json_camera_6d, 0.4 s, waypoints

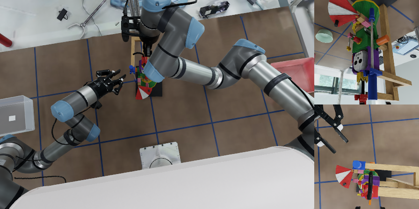R -49 -232 810, -16 18 97, -4 -98 18, 31. L -167 -137 878, 60 -54 59, -73 -68 12, 32. Camera 1347, -1 -18 -98
{"right": {"position": [-0.049, -0.232, 0.810], "rotation": [-0.987, 0.015, -0.163, -0.044, -0.984, 0.175], "gripper": 0.031}, "left": {"position": [-0.167, -0.137, 0.878], "rotation": [-0.333, 0.499, 0.800, -0.728, -0.676, 0.119], "gripper": 0.032}}

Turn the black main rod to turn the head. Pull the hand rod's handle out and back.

{"done": true}
